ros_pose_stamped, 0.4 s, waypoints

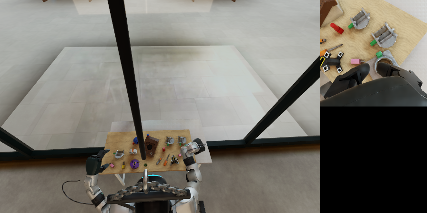R 350 -248 149, 31 45 -84, 63 -76 -17, 12, tips -25 69 123, -24 89 121, -58 39 53. L 267 256 225, 64 -56 -53, 55 -15 82, 82, tips 19 28 126, 21 121 127, 46 35 50. Camera -75 -17 1056, 66 -4 -75, -5 -100 1
right_pose: {position: {x: 0.3503, y: -0.2476, z: 0.1492}, orientation: {x: -0.910, y: -0.302, z: -0.227, w: 0.170}}
right_gripper: {position: 0.0124}
right_thumb: {thumb_x: -0.0251, thumb_y: 0.0693, thumb_z: 0.1231}
right_index: {index_x: -0.0242, index_y: 0.0886, index_z: 0.1209}
right_middle: {middle_x: -0.0577, middle_y: 0.0388, middle_z: 0.0535}
left_pose: {position: {x: 0.2673, y: 0.2560, z: 0.2254}, orientation: {x: 0.745, y: 0.457, z: 0.142, w: 0.464}}
left_gripper: {position: 0.0823}
left_thumb: {thumb_x: 0.0193, thumb_y: 0.0284, thumb_z: 0.1262}
left_index: {index_x: 0.0210, index_y: 0.1214, index_z: 0.1265}
left_middle: {middle_x: 0.0464, middle_y: 0.0350, middle_z: 0.0503}

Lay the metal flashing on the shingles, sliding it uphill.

right_pose: {position: {x: 0.3513, y: -0.2483, z: 0.1517}, orientation: {x: -0.910, y: -0.303, z: -0.228, w: 0.168}}
right_gripper: {position: 0.0195}
right_thumb: {thumb_x: -0.0251, thumb_y: 0.0695, thumb_z: 0.1230}
right_index: {index_x: -0.0241, index_y: 0.0884, index_z: 0.1208}
left_pose: {position: {x: 0.2673, y: 0.2560, z: 0.2254}, orientation: {x: 0.746, y: 0.457, z: 0.143, w: 0.464}}
left_gripper: {position: 0.0871}
left_thumb: {thumb_x: 0.0191, thumb_y: 0.0293, thumb_z: 0.1264}
left_index: {index_x: 0.0209, index_y: 0.1211, index_z: 0.1266}
